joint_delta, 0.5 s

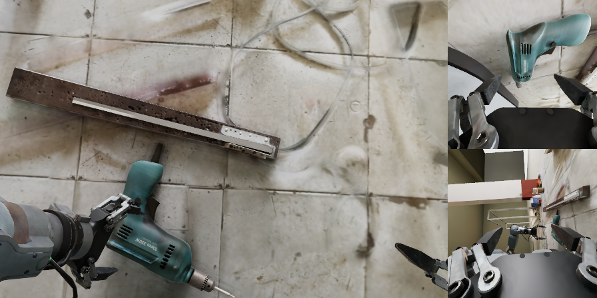R joints -69 19 -25 82 106 -21 -71, 257 -217 290, 37 93 1, 0 1 -100, 101. L joints 85 -48 -14 -111 -145 -4 -71, 176 172 112, -11 -38 -92, 96 -27 -1, 101. Camera 295 50 716, 11 -1 -99, 17 -99 3

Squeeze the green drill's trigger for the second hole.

R500500500500500500500499 L498511506495494495503501
